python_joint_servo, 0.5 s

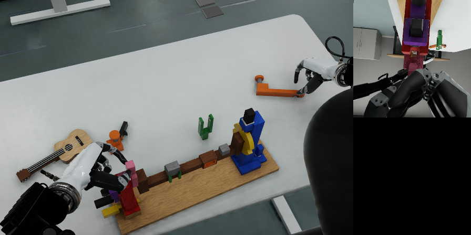R joints 69 -35 -24 41 -47 -4 4, 563 -332 39, 18 65 -74, 97 -23 4, 31, tips -46 121 179, -51 175 197, -52 124 145, -72 130 134, -91 136 124. L joints -52 73 -15 -127 44 17 19, 348 174 200, 9 -93 -36, 99 12 -8, 15, tips 52 116 185, 55 168 196, 55 125 144, 76 130 135, 96 133 126. Camera -14 172 858, 56 -15 -82, -26 -97 0
right.servo_j([1.202, -0.607, -0.424, 0.716, -0.827, -0.069, 0.071])
right.gripper.move(0.031)
right.move_thumb(-0.046, 0.121, 0.179)
right.move_index(-0.051, 0.175, 0.197)
right.move_middle(-0.052, 0.124, 0.145)
right.move_ring(-0.072, 0.130, 0.134)
right.move_little(-0.091, 0.136, 0.124)
left.servo_j([-0.908, 1.266, -0.268, -2.212, 0.761, 0.300, 0.340])
left.gripper.move(0.015)
left.move_thumb(0.052, 0.116, 0.185)
left.move_index(0.055, 0.168, 0.196)
left.move_middle(0.055, 0.125, 0.144)
left.move_ring(0.076, 0.130, 0.135)
left.move_little(0.096, 0.133, 0.126)

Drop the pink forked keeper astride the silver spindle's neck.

right.gripper.move(0.029)
left.servo_j([-0.887, 1.241, -0.249, -2.195, 0.790, 0.321, 0.327])
left.gripper.move(0.000)
